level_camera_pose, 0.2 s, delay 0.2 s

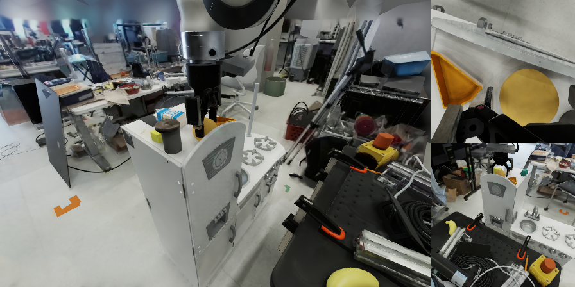R -22 232 402, 3 100 -4, -35 -3 -94, 86. Camera 367, 0 57 82, 100 0 0
R495558351503600496465497406086

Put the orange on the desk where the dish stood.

R493559351504600499467500406041
